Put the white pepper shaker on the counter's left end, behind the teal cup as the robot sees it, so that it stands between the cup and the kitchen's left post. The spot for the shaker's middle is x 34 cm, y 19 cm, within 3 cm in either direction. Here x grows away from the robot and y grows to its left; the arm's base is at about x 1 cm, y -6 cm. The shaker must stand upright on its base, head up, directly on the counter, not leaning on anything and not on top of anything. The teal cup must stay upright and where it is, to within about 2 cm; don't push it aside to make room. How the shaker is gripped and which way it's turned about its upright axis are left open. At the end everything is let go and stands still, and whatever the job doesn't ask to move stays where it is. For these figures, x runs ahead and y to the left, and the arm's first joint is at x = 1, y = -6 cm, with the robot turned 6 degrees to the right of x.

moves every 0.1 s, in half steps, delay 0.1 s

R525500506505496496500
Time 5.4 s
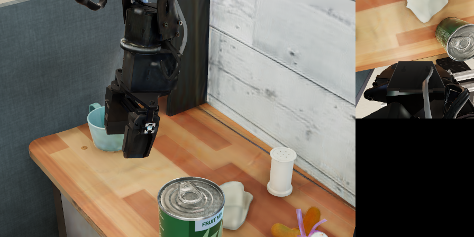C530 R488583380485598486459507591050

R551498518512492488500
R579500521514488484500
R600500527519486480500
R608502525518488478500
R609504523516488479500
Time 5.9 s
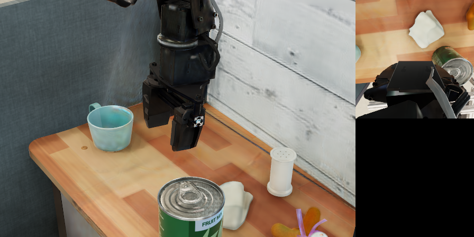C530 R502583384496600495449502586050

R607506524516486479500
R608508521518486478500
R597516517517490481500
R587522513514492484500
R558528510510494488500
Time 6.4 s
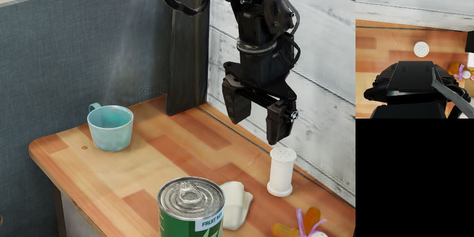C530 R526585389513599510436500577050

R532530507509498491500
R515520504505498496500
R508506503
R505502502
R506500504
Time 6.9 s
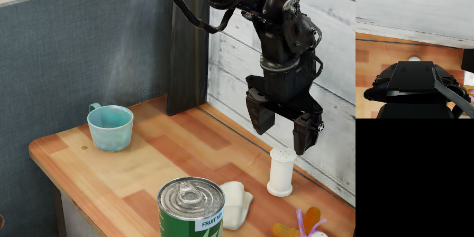C530 R531588391518597515434501575050

R506500504
R506500504
R505500502
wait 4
R496512502
R493524503
R495534504
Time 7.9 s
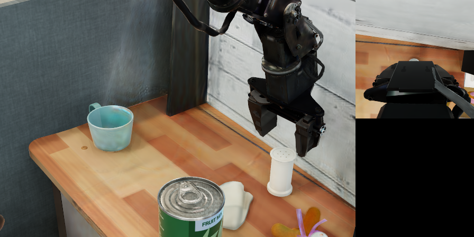C530 R532589391519597516434500575050

R493544503500500500500
R495542503
R496534500
R498524501
R497516504
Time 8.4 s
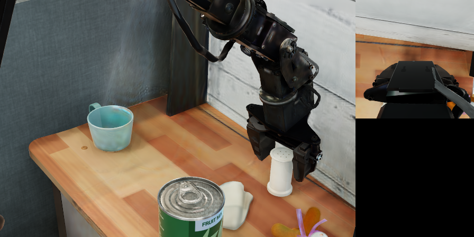C530 R532598391519597516434500575050

R497508504500500500460
R497504504500500500460
R498502501500500500464
R496500502500500500472
R496500502500500500473
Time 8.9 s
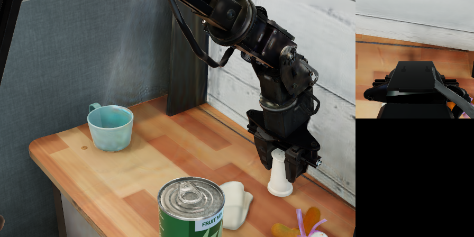C530 R533599392519597516434501575027

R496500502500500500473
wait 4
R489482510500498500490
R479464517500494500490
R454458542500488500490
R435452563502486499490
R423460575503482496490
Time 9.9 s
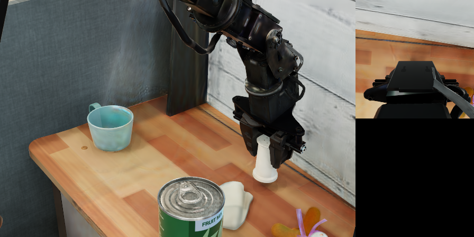C530 R526596396517597516433499574027

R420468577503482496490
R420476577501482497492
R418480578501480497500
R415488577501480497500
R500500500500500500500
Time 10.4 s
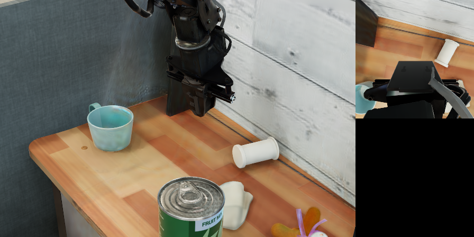C530 R507590413516597519425499566000

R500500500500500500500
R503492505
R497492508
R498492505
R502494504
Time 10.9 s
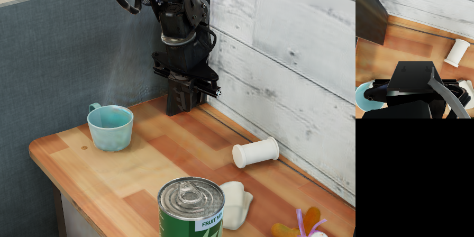C530 R505591414515597519424499565000

R503494505
R536488487503520496540
R568482471503538496540
R596486455503550496538
R616490446502560495519
R587510455500548496507
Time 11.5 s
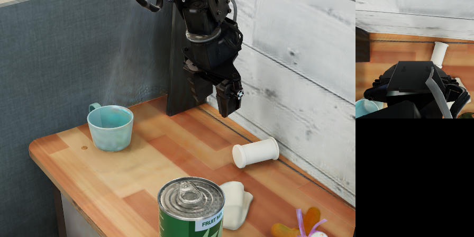C530 R516588410522596517443499582045

R550536471499534498500
R523530484498518501500
R510514493
R507504497
R505502496
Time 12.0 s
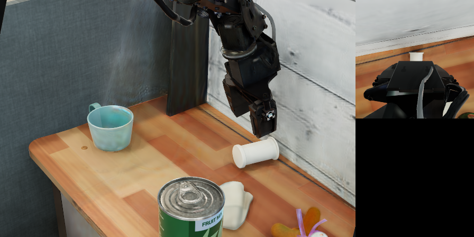C530 R525592405525596511461500592048

R505502496
R507504497
R507502497
R503502496
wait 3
R497510495
R495518489
R495526489
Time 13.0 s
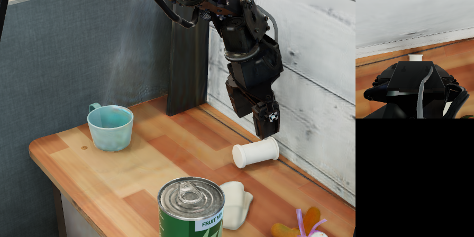C530 R526593405526596512461499592048

R496532491
R499538494
R497540495
R498536496
R499530498
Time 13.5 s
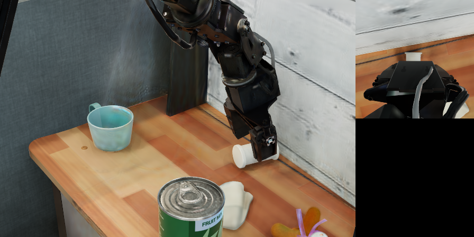C530 R526600404526596512461499592048

R502524499
R503516501
R503508501497502499460
R500506500497500499460
R498502501498500501465
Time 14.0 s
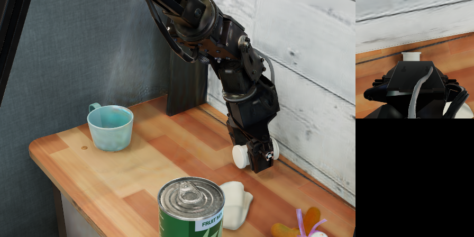C530 R526604404526596510462501593029

R498502501498500501476
R498502501500500500476
R498500501500498500477
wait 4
R494490501501514502490
R488482499501528502490
R479470503499542498490
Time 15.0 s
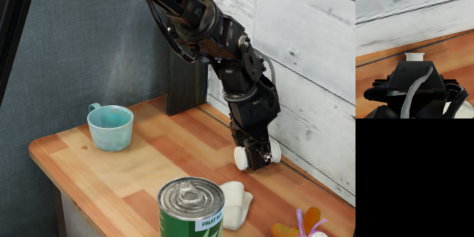C530 R526604403526596508470500595024

R466462512499552498490
R457460525503550496490
R454464529505550496490
R450476529504550498490
R450482529504552498490
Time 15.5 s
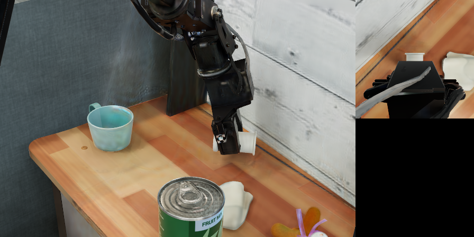C530 R518599405526596492521502598024

R450496529502552499490
R450508529500552500490
R461524521498546501490
R470530517499538503490
R482528509499530503490
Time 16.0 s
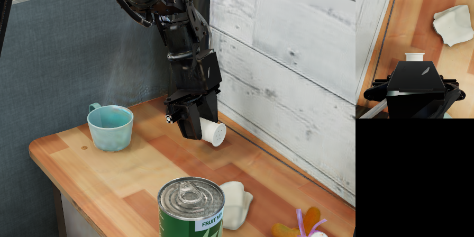C530 R509599410522596481564500577024

R487522506501524502490
R491516504501518502490
R493512503499514503490
R495506503499508503490
R496502502
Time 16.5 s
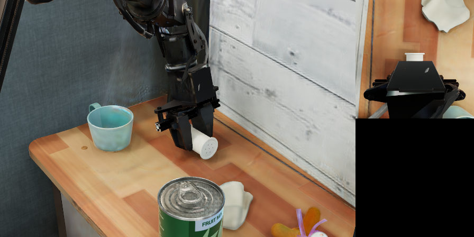C530 R508604410518596477577501564024

hold
hold
R496500502
hold
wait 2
R498498501500500500526
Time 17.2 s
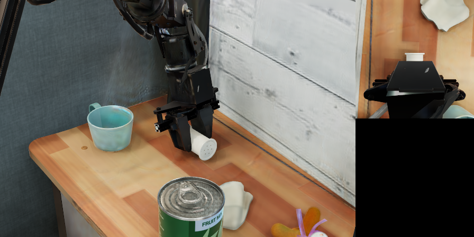C530 R507604411517596477577501563024

R498500501500500500526
R498500501500500500521
hold
hold
hold
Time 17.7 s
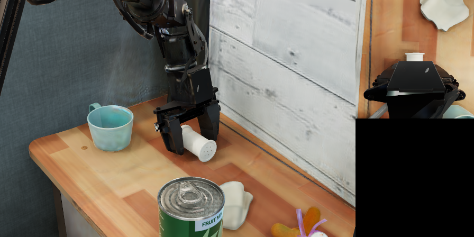C530 R507604411517596477577501563048

hold
R500486500503500501500
R498472501505500502500
R502458499516500510500
R504444500527498518500
R511442495541500529500
R519448489552504539500
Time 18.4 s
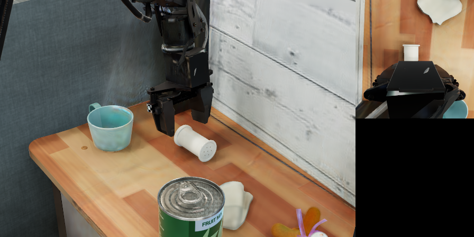C530 R504597412505599489576503565048

R526458485559506544500
R530468483564508545500
R530484479559510544500
R528494480558510545500
R526504481548508539500
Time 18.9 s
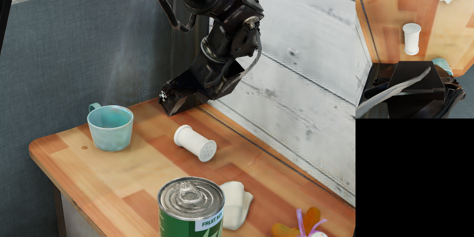C530 R504588413463582543575500566048

R522516481535506532500
R516520483525506524500
R512518488515504517500
R508512489506502508500
R506508490
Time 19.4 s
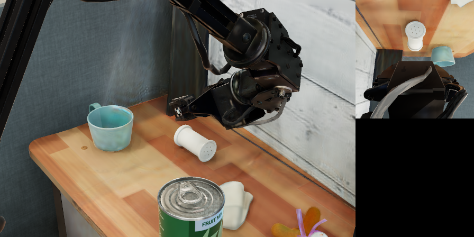C530 R506590412448558563577500564048

R505504493
R505504493
R505504496
R505504496
R505504496
R503504496
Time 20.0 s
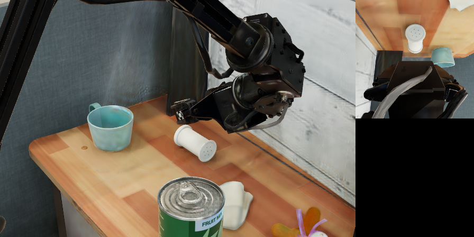C530 R507590411448557564577499564048

hold
hold
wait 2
R499512494
R499522485
R500534487
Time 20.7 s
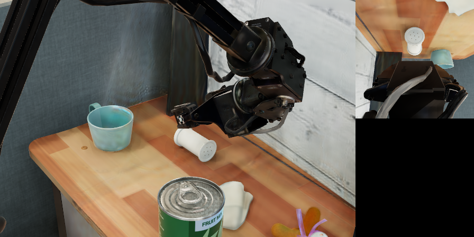C530 R507592410448557563577499564048

R504542494
R504540500
R504534503
R506522508
R508516512
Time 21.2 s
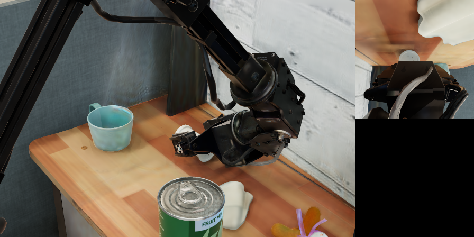C530 R506601408446556563577502564048

R507506510499500498460
R503502505499500498460
R502500504500500500465
R500498504500500500474
R500498504499500498475
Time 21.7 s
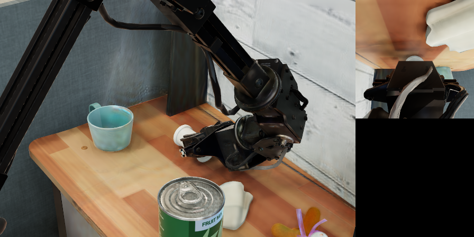C530 R507602409446556563577502564026

R499498503499500498475
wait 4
R501492502501498497490
R500484500503498496490
R495474504495486476490
R494464505487472455490
R485454514485462447490
R479456521485460443490
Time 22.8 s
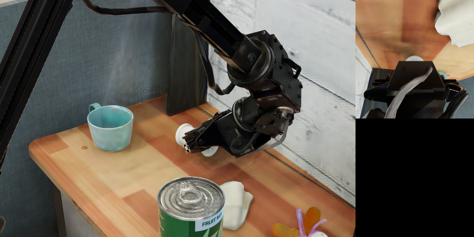C530 R508599409453571552568491573026

R474460524487458442490
R470462526489458441490
R467468529490458443490
R464470531492458446490
R462474532494456447490
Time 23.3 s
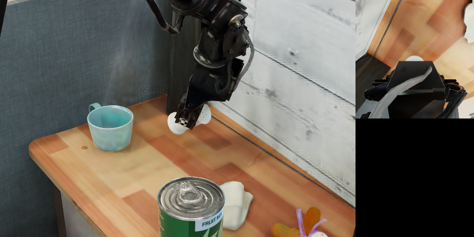C530 R505593413484594529529477593026

R461476530494456447490
R457482530496458451490
R458486532497456453490
R458496527496454455490
R458500527497454457490
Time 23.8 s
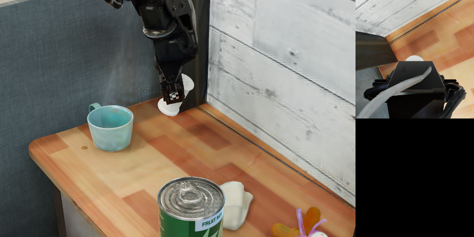C530 R500589420520594526481478596026

R460506524496456460490
R462512523495456462490
R470522517491462469490
R478528509490466474490
R485532501491476482490
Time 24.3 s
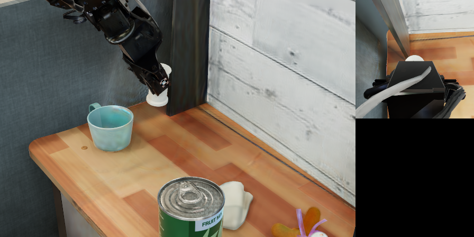C530 R494590426541584536442493581026

R492526497493486490490
R494514496496492495490
R496508495
R498506496
R498504496
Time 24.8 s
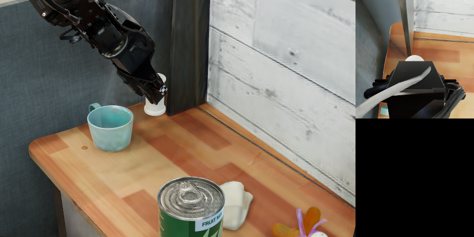C530 R493593426543582538435500576026

R498504496
R498504496
R498504496
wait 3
R498506496
R496512495497502499490
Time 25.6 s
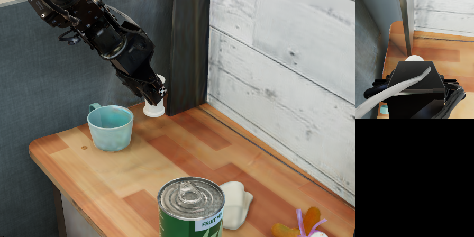C530 R493594426543582537435500576025

R493514495
R492512497
R496512497
R500512500
R498512501
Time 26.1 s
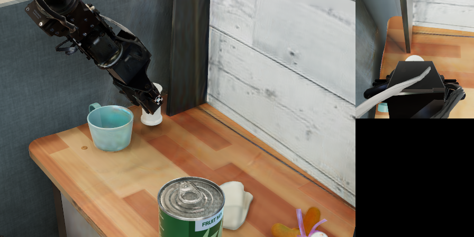C530 R492597425544582536435501576025

R501512502
R500514500
R500510500
R500512500
R501512502
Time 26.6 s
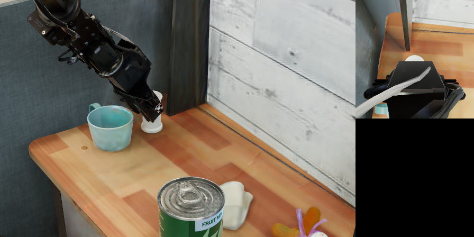C530 R492599425544582536435501576025

R500514500
R499518498
R498524496
R500500500500500500490
hold
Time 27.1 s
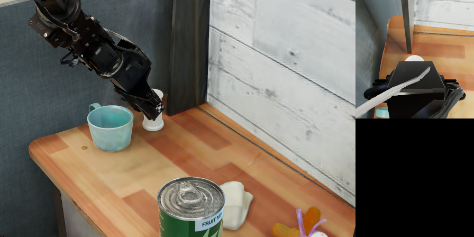C530 R492599426545581538435500576025

R502506499
R502506499
R499504498500500500524
R499504498500500500524
R501506497498500501519
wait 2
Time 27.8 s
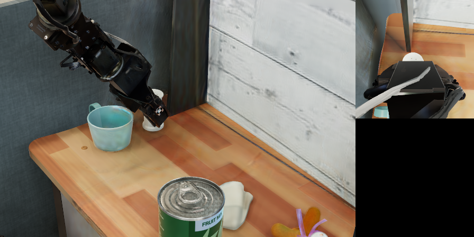C530 R492600426545581537435501576048

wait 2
R490480494
R482464486
R471438476
R465412475
R469418482
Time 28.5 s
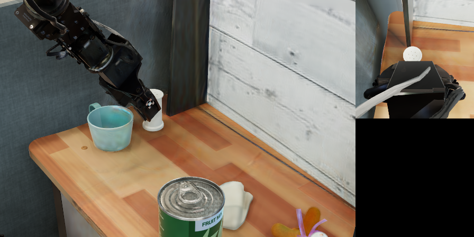C530 R488594422544582536435501576048

R475434490
R488466493
R495482498
R497494499
R497494499
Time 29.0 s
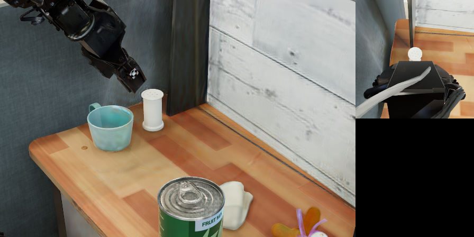C530 R485584420544581539434500575048

R498494496
R498494496
R499496498
hold
hold
hold
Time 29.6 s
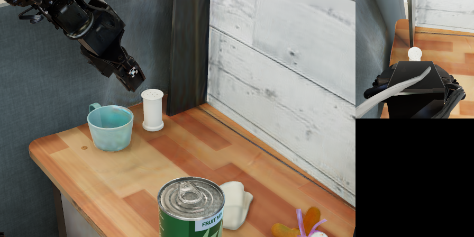C530 R485584420544581539434500575048

hold
hold
hold
hold
hold
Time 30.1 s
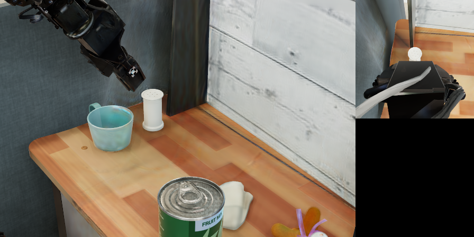C530 R485584420544581539434500575048

hold
hold
hold
hold
hold
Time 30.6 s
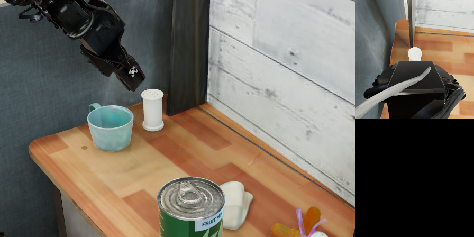C530 R485584420544581539434500575048

done
